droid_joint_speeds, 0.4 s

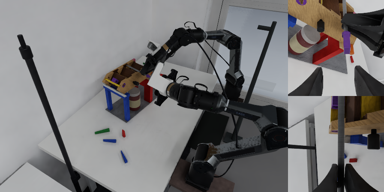R joints 51 109 -112 -6 49 70, 352 115 288, 53 53 -66, -9 -74 -66, 6. L joints 5 48 -43 -61 49 16, 251 177 293, 71 -57 -41, -13 -68 72, 32. Camera -27 787 775, 38 -68 -63, -87 -49 0

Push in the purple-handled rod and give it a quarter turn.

[0.08, -0.02, 0.06, -0.04, -0.03, 0.15, 1.00, -0.01, -0.01, 0.00, 0.01, 0.00, -0.02, 0.63]
